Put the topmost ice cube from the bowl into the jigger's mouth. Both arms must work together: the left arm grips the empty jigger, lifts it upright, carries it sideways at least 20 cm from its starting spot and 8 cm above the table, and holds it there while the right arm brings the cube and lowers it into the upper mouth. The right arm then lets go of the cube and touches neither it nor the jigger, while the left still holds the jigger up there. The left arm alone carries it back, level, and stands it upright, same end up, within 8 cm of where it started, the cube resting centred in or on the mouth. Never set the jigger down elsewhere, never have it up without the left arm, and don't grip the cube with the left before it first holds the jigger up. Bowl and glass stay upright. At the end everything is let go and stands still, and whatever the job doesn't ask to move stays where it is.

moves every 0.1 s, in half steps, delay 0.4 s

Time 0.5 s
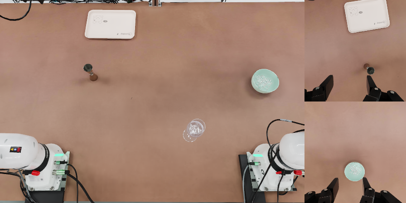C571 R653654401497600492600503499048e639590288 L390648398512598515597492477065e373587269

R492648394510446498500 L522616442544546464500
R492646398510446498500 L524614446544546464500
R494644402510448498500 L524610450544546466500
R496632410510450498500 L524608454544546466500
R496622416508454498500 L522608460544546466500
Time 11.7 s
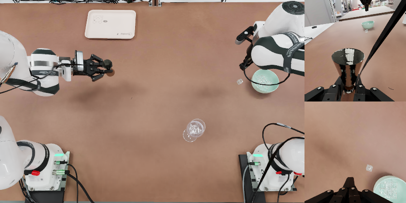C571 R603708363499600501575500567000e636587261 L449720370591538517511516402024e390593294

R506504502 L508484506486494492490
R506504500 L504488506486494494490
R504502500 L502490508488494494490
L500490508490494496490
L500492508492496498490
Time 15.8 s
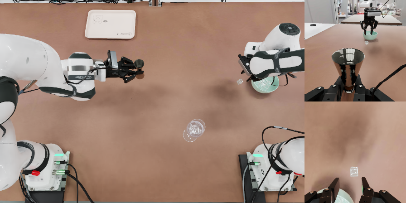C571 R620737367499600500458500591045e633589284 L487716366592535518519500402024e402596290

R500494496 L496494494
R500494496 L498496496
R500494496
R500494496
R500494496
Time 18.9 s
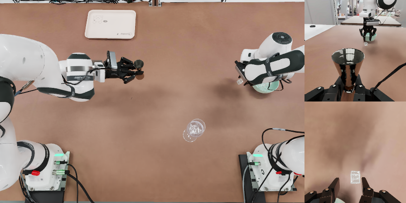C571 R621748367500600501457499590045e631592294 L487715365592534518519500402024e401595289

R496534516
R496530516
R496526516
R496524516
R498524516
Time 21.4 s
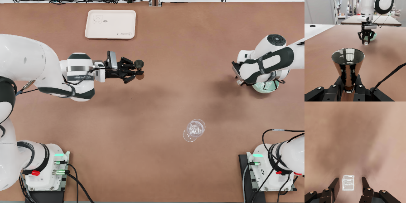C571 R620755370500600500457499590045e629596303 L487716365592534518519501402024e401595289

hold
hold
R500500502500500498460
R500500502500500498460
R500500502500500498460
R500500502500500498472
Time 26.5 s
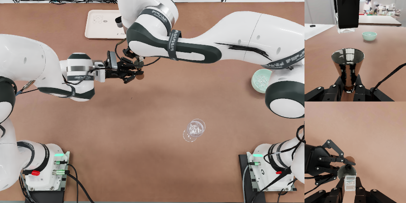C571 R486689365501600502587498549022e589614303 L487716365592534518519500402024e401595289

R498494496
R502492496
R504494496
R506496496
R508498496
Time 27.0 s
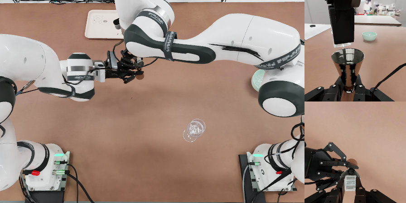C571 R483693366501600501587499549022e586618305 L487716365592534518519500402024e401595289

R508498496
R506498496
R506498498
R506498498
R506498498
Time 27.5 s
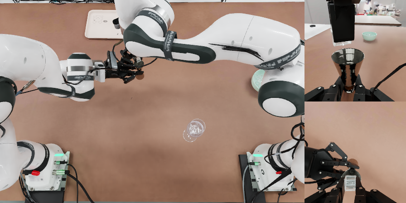C571 R483692366501600501587499550022e586618305 L487716365592534518519500402024e401595289

R504498496
R504498494
R504498494
R504500494
hold
hold
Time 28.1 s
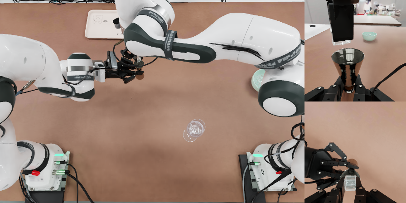C571 R483692366501600501586499550022e587617305 L487716365592534518519500402024e401595289

hold
R496500502
R496500504
R496500504
R496506502
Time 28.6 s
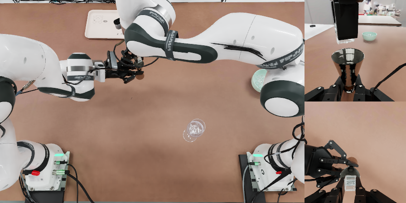C571 R484692365501600500586499550022e587617304 L487716365592534518519500402024e401595289

R494512502
R494518500
R494522500
R496522500
R496522500
R496522502
R496522502
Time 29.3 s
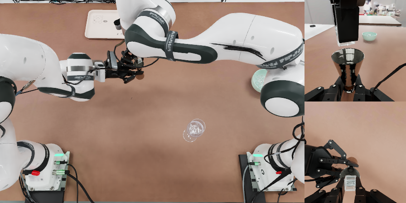C571 R484693365501600500586499550022e587616304 L487716365592534518519500402024e401595289

R494524502
R494522502
R494518502
R494512502
R494508504
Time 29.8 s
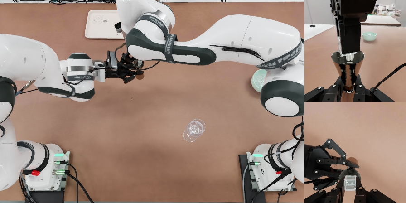C571 R484696364501600500586499551022e587616305 L487716365592534518519500402024e401595289

R494504504
R494504504
R494504504
R494504504
R496504504
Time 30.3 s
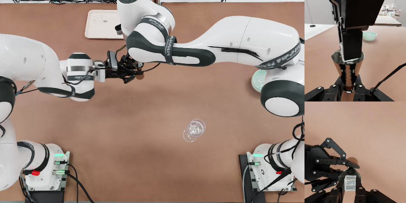C571 R484698364501600500586499551022e587616305 L487716365592534518519500402024e401595289

R496504504
R498504504
R498504504
R498504502
R498504502
R498504502
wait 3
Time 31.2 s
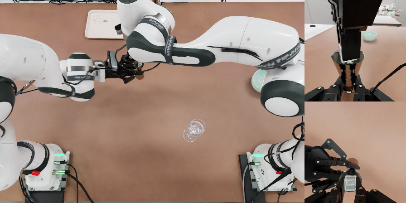C571 R484698364500600500586500550022e587617305 L487716365592534518519500402024e401595289

hold
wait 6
R498498502500498500521
R498500502500498500521
R500500500500498500521
R500502500500498500514
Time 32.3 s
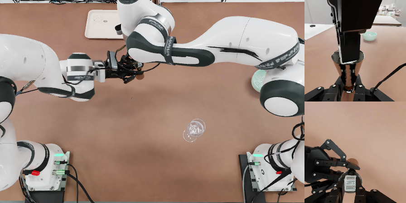C571 R484699364500600500587500550022e587617305 L487716365592534518519500402024e401595289

hold
hold
hold
hold
hold
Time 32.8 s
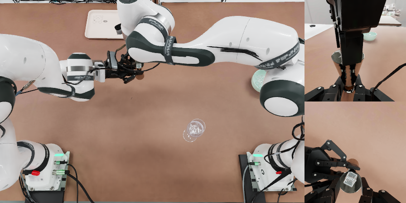C571 R483699365500600500587500550043e587617305 L487716365592534518519500402024e401595289

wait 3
R500472500
R500446500
R506414498
R516392496
R550390492
R582398490
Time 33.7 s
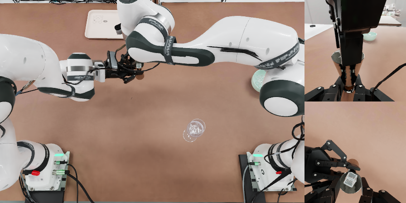C571 R483698365500600500586500551043e587617305 L487716365592534518519500402024e401595289

R620420488 L472500506
R650440484 L442500510
R664456476494502498500 L400498518
R664466472494502498500 L368492524
R644474468 L350486526
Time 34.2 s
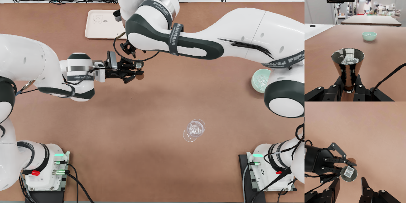C571 R486681367499600502586500551043e590613303 L487716365592534518519500402024e401595289

R626480468 L346484526500498494490
R596488468 L348484524500498494490
R576494472 L352484524502500494490
R550498474 L356484524502500494490
R534500478 L356486526502500494490
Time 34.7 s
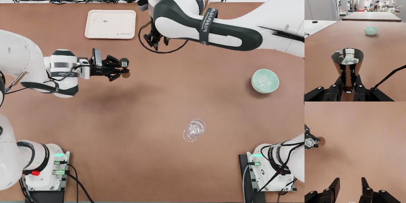C571 R509672369501600501586498552043e605600296 L466718369591537518519501402024e394594292

R524500480496504504500 L360502528502500494490
R520500482496504504500 L362516528
R518498482496504504500 L394560526
R520498484 L422604524
R516498486 L458634520502506506490
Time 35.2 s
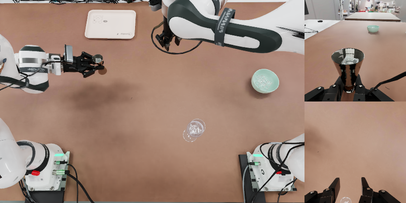C571 R518671367502600501586498552043e611595291 L436716373592536518519500402024e385593295

R510500490 L484650520502508508490
R504502496 L498636524504506506490
L502616524504504504490
R496504504 L498588524506502502490
R494502504 L494566526508500502490
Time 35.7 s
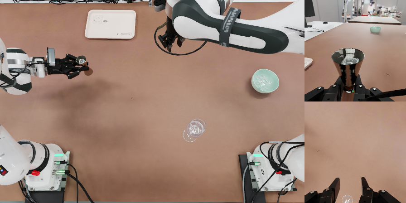C571 R521671365500600500587500550043e613594289 L419723374593533519521498402024e386598305

R494500504 L492550526508498500490
R494500504 L492544524508498500490
R494500504 L494536522508498498490
R494500504 L494530522508498498490e528544530
R494500504 L496526520508498500490
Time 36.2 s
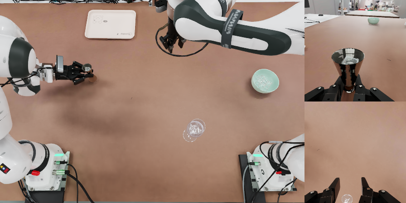C571 R522671364500600500587500550043e614593288 L420739374592536516518497402024e395610318

R494500504 L494524520508498500490
R494500504 L494522518510498500490
R494502504 L496522518510498500490
R496502502 L494526512506500502490e522530518
R496502502 L494528502502502506490e516524514
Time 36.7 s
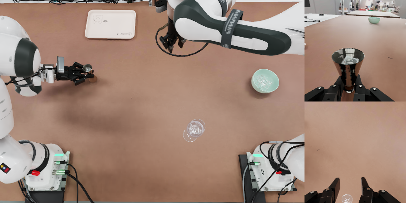C571 R521671364500600500587500550043e614593288 L419742375592535516518496402024e396613321

L494520500
L498510498
L498504498
R502500496 L498504496
R502500496 L498504496
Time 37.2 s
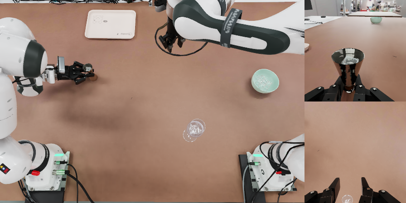C571 R521671365500600500587500550043e613594289 L419744377592534518519500402024e399616323

R502500496 L498504496
R504500496 L498504496
R502500496 L498504496
R502500496 L498504496
L498504496
L498504496
L498504496
L498504496
L498504496500500502540
L498504496500500502540
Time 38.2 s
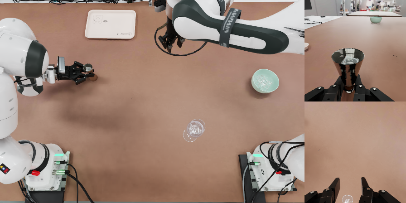C571 R520671365500600499586500550043e613594289 L419744377592534518519500402024e399617323

L498504496500500502540
L502498498502500500532
L504492500502502496519
L504490504502502496506
L502490504
L500490504
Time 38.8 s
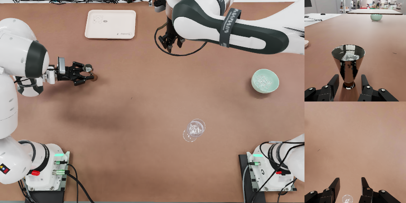C571 R521671365500600499586500550043e613594289 L418745377592536518519500402051e400617323

L500492504
L500494504
hold
hold
hold
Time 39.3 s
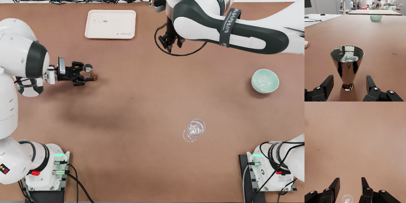C571 R521671365500600499586500550043e613594289 L419745377592535518519500402064e400617323

L476492494
L452480490
L422464482
L402452474
L402450472e484490498
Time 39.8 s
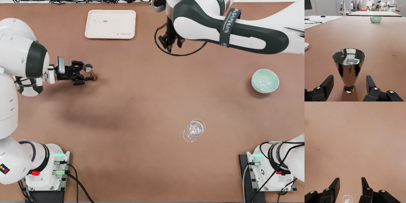C571 R521671365500600499586500550043e613594289 L419744377592534518519500402064e400617323

L412450472e494496500
L436464472
L458482470
L482498472e524514502
L496504474e524512500
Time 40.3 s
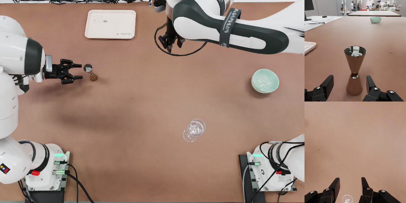C571 R521671365500600499586500550043e613594289 L404737377592534519520501402064e397616324

L502508476498504504500
L502510480
L500508484e504498496
L498506488e494492498
L498504492e484488496
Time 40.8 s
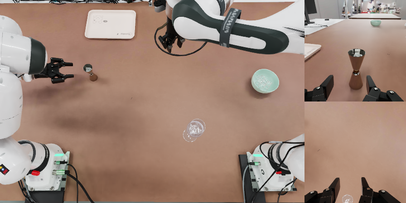C571 R521671365500600499586500550043e613594289 L397733375592533519520501402064e398618324

hold
hold
L498498504e480484496
L500496502e480484496
L500496502e480484496
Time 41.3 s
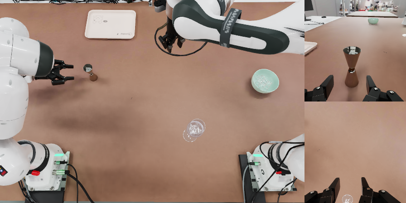C571 R521671365500600500586500550043e613594289 L397734372592535517518499402064e402620325

L502496502
L502496502
L502496502e480484496
L502496502e480484496
L502496500e480484496
L502496500
L502496500
Le480486498
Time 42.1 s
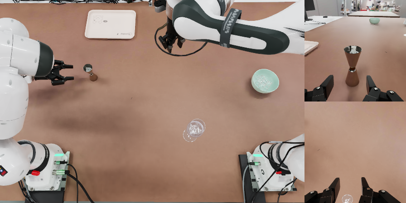C571 R521671365500600499586500550043e613594289 L397734373592535518520500402064e402620325

Le480486498
Le480486498
Le480486498
Le480486498
Le480486498
Le480486498
Le480486498
Le480486498
Le480486498
Le480486498
Le480486498
Le480486498
Le480486498
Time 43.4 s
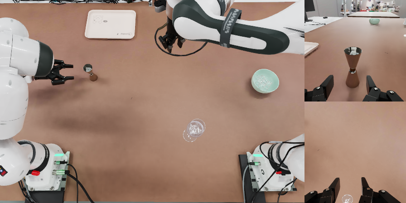C571 R521671365500600499587500550043e613594289 L397733373592535518519500402064e402619324

Le480486498
Le480486498
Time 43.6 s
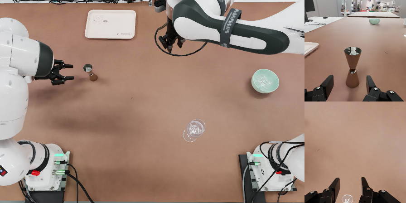C571 R521671365500600499587500550043e613594289 L397733373592535518520500402064e402619324

done
